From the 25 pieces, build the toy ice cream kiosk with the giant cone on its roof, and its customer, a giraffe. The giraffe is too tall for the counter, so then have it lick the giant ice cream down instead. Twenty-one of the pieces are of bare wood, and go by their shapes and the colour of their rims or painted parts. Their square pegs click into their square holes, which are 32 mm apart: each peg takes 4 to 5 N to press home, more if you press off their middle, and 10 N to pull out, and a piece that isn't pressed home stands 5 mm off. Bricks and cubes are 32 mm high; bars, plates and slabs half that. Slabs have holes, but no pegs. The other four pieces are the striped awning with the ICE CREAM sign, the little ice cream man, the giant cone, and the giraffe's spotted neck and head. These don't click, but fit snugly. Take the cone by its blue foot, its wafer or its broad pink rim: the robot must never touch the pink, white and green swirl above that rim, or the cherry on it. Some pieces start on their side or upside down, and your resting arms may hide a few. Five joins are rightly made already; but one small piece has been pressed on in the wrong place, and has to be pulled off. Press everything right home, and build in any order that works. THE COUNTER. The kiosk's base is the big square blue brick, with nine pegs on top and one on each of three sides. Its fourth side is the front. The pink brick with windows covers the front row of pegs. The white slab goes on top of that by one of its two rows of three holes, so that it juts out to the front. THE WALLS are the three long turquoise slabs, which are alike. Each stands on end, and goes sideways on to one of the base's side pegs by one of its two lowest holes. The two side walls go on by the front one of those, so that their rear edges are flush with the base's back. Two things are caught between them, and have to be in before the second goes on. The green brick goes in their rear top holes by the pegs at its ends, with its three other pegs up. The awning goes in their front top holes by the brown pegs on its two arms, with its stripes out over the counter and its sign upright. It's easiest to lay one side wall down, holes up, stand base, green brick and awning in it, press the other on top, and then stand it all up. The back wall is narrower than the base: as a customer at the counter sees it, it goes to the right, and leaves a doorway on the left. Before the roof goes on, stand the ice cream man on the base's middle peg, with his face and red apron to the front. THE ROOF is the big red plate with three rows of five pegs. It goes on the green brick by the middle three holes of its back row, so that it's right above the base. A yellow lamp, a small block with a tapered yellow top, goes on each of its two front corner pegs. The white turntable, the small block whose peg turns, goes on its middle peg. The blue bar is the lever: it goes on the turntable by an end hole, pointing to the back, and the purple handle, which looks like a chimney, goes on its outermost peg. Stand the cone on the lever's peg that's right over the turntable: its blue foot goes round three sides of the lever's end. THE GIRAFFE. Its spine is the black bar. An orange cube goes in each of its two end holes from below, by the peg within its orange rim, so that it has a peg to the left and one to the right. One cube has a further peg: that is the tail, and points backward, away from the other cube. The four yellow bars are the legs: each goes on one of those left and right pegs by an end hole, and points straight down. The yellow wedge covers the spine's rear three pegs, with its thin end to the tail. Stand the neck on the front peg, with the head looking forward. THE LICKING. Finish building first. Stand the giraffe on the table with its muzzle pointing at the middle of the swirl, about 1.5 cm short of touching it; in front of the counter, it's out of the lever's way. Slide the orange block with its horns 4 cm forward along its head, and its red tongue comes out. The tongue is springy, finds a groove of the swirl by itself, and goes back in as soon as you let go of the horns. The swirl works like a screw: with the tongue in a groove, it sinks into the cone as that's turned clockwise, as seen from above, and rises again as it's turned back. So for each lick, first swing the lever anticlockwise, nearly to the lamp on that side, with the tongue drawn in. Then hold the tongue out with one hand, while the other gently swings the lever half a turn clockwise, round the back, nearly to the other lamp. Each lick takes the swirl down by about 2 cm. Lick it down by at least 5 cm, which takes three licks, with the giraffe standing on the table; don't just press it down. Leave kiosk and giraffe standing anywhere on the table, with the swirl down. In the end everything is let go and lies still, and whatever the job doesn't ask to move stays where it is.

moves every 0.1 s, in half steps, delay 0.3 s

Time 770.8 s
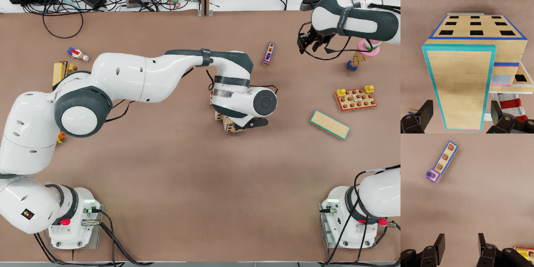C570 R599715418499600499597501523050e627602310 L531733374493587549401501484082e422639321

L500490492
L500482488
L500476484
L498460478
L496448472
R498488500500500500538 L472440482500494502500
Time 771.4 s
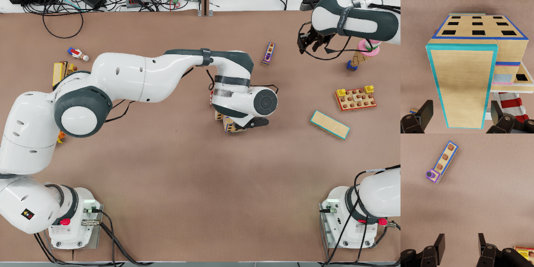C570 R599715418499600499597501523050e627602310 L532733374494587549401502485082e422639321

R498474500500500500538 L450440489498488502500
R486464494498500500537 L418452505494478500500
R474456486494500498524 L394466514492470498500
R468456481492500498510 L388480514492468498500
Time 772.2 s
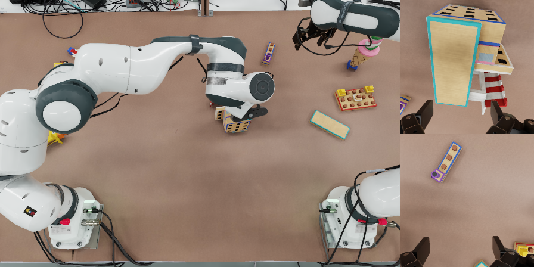C570 R595709417500600496597501523088e626603310 L521723377490589543405504470082e414631322

R410524469472502496500 L384486508494464494500
R410528471470502496500 L384486508494464492500
R408528473470504496500 L386488508494464492500
R408526473470504498500 L384488508494464492500
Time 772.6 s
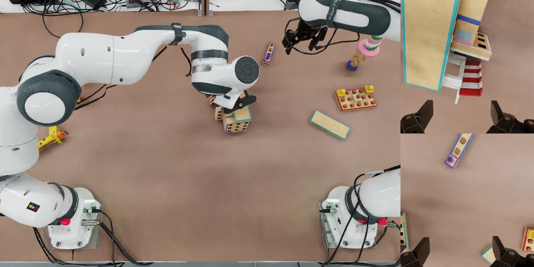C570 R583709409504599483598500522088e623605314 L508722381486592537411505454082e406626323

R406524472470504498500 L384488508496464494500
R404522470470504500500 L386488508496464494500
R402520468470504500500 L386488506496464494500
R400520468468504499500 L388488506496464492500
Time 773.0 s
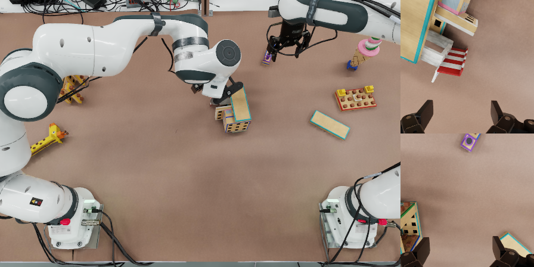C570 R571713403507595469598499520088e618611322 L494721386484594530421506439082e398621323

R400520468468504499500 L388488506496462492500
R398520468468504499500 L386488506496462494500
R398520468468504501500 L388488506496462494500
R398522468468506501500 L390490506496462494500
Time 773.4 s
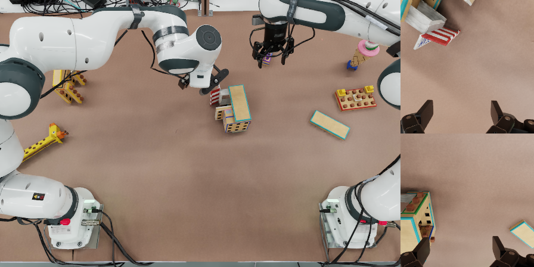C570 R558716397510589456598498519088e611620330 L480720391484596524432507427082e390616322

R398520468468506501500 L390490506498462494500
R398520468468506501500 L390490506498462494500
R410520473472504502500 L390488504498462494500
R422520477474504502500 L390488504498460494500
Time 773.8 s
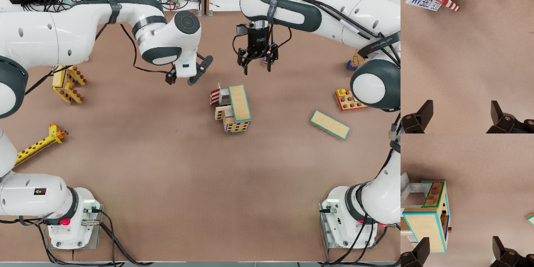C570 R545719390512581443598498517088e603633337 L466719396484597518446507416082e383613320

R434520481478504504500 L392488504498460494500
R450516483484506506500e470588516 L392488506498460494500
R462516485490506508500 L392490506498460494500
R472510486494504508500 L394490506498462494500
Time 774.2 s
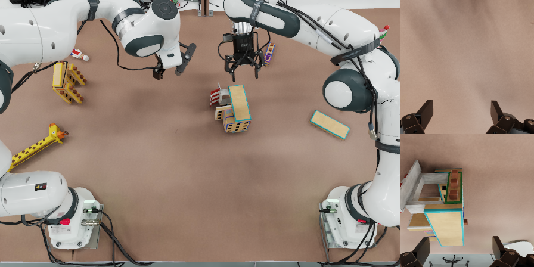C570 R535722385514573433598497517088e596647341 L452718400486598513462507408082e378609317

R482502486496502506500 L394490506498460494500
R484500486498502506500 L394490508498460494500
R486502486498502506500 L396492508498460494500
R488500486496504506500 L394492510500460494500
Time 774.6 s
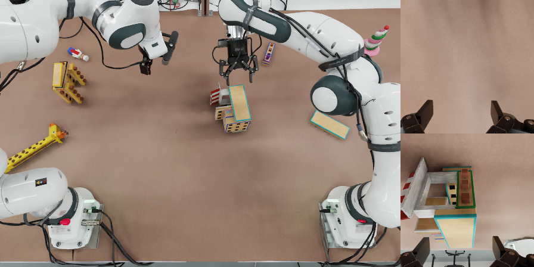C570 R532725383513571431599498516088e593655342 L439717404489599508478505403082e373607314

R490496486496502506500 L394492510500460494500
R492492490496502506500 L396492508498460496500
R492490490498502506500 L396490508498458496500
R492490492498502506500 L398490508498458496500
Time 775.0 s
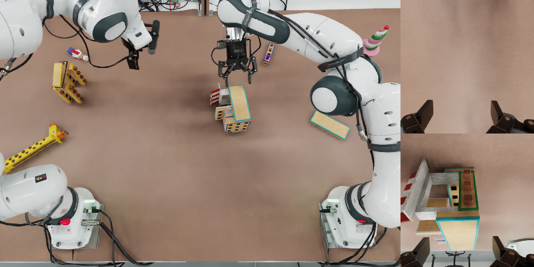C570 R531727383513571431599498516088e593655342 L425717409493600504495504400082e369606312

R492490492498502506500 L404488506498460494500
R492490490498502506500 L428488501500470496500
R492490490498502506500 L440488501500474498500
R494490490498502506500 L450488499500476498500
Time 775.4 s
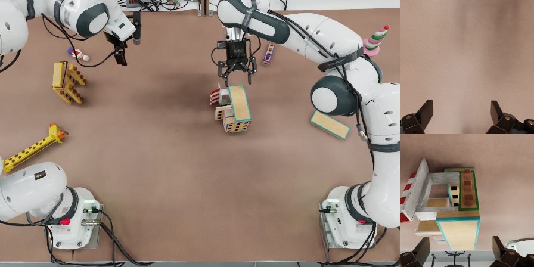C570 R531726383513571431599498516088e593655342 L411716413496600501513501401082e366605311

R494490490496502506500 L454488497500476498500
R494490492496502506500 L456488497500478498500
R494490492496502506500 L458488497500480500500
R494490492496502506500 L464488497500482500500
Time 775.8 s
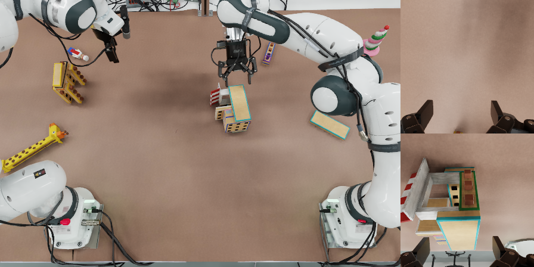C570 R531726383513571431599498516088e593654342 L404716415498600500522500402082e364605311

R494492492496502506500 L468488495500484500500
R494490492496502506500 L470488494500484500500
R494490492496502506500 L476490492500486500500
R494490492496502506500 L476490492500486500500
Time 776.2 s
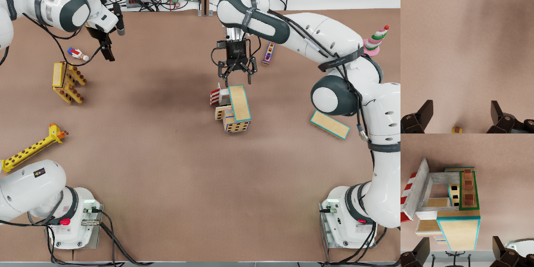C570 R531726383513571431599498516088e593654342 L400716417499600500527500404082e363605310

R494490492496502506500 L476490492500486500500
R494490492496502506500 L478490492500488500500
R496492492 L482490490500488500500
R500494494 L486490488500490500500
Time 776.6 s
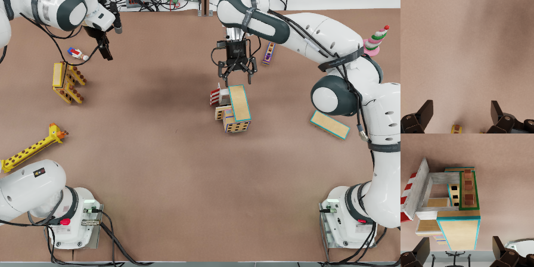C570 R530726382512571431599498516088e593654342 L398716417500600500530500405082e362605310

R500496498 L488490488500490500500
L488490488500492500500
L488490488500492502500
L488490488500492502500
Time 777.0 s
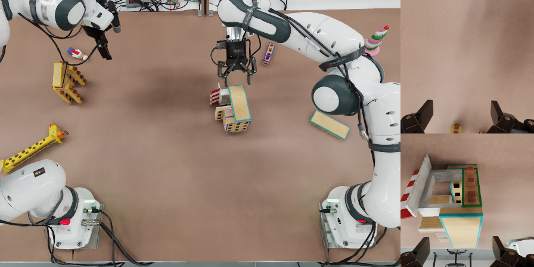C570 R530725382511570430599499515088e593653342 L397715417500600500531500405082e362605310

L488490488500492502500
L488490488500492502500
L488490488500492502500
L488490488500492502500
L488492488500492502500
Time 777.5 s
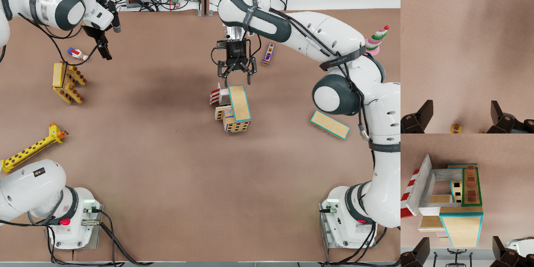C570 R530725382511570430599500515088e593653342 L397715417501600500531499405082e362605310

L488494488
L492500486
L494504486
L496506486
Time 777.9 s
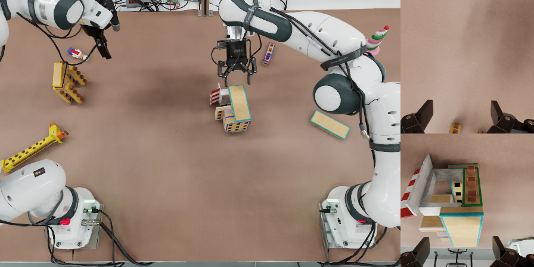C570 R530725381510570430599501515088e594653342 L396714418501600500534500406082e362605310

L496506488
L496504488
L496502490
L496502492
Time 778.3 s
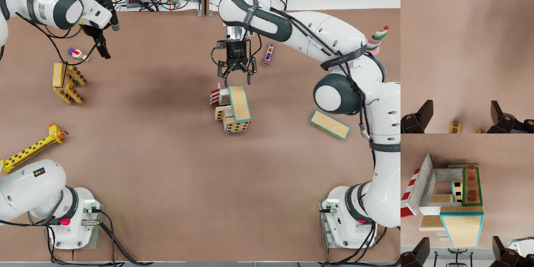C570 R530725381510570430599501515088e594653342 L396714417500600500535500406082e363604309

L496502492
L498502492
L498502492
L498502492
L498502494
R502512494 L498502494
R502522488502502498500 L498500494
R506534474 L498500494
R511534464 L498500496
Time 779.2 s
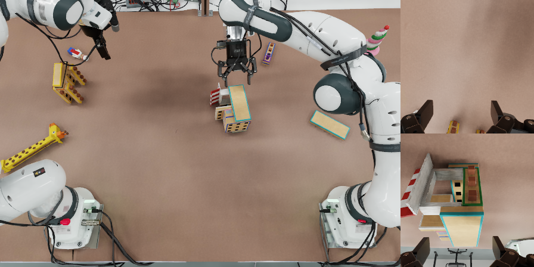C570 R530725381510570430599501515088e594652342 L396714417500600500535500406082e363604309

R513524466 L498500496
R513516468 L498502496
R512512472 L498502496
R510510476 L498502496
